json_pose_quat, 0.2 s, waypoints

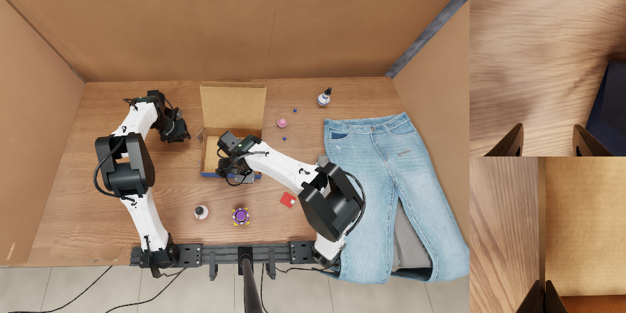R 270 -5 64, 4 0 -100, 100 -7 4, 2. L 430 224 50, 2 -38 -93, 11 -92 38, 34. Camera 43 25 826, 36 0 -93, -3 -100 -1
{"right": {"position": [0.270, -0.005, 0.064], "rotation": [0.014, 0.732, 0.681, 0.014], "gripper": 0.002}, "left": {"position": [0.430, 0.224, 0.050], "rotation": [0.192, 0.980, 0.055, 0.001], "gripper": 0.034}}

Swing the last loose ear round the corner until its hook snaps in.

{"right": {"position": [0.272, -0.002, 0.064], "rotation": [0.013, 0.714, 0.700, 0.015], "gripper": 0.000}, "left": {"position": [0.433, 0.224, 0.054], "rotation": [0.191, 0.980, 0.055, 0.007]}}
